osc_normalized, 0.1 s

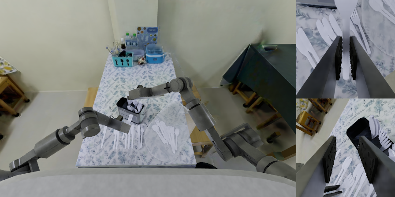R 595 97 258, 35 67 -65, 49 -73 -48, 28. L 468 134 131, 28 -35 -89, -44 -87 20, 9. Base. Head 0 49. Camera 61 2 868, 66 0 -76, 0 -100 0

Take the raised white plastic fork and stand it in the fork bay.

[-0.061, 0.012, 0.005, 0.081, 0.112, -0.088, 0.41, 0.064, 0.067, 0.101, -0.103, -0.053, -0.205, 1.00, 0.000, -0.001, 0.001, 0.000, 0.000]
